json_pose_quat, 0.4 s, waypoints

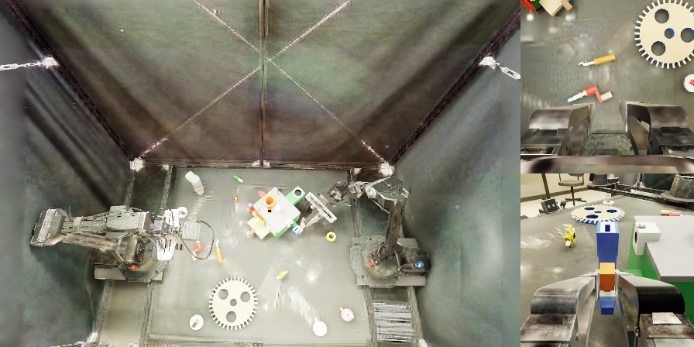R 132 -179 83, -66 71 -24, 73 68 1, 14. L 2 254 275, 0 -29 -96, -100 0 0, 24. Camera -223 0 1250, 44 0 -90, 2 -100 1
{"right": {"position": [0.132, -0.179, 0.083], "rotation": [0.562, -0.314, -0.723, -0.249], "gripper": 0.014}, "left": {"position": [0.002, 0.254, 0.275], "rotation": [0.104, 0.701, -0.698, 0.103], "gripper": 0.024}}

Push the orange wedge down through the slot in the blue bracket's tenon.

{"right": {"position": [0.132, -0.180, 0.081], "rotation": [0.561, -0.316, -0.724, -0.248], "gripper": 0.026}, "left": {"rotation": [0.105, 0.701, -0.698, 0.104]}}
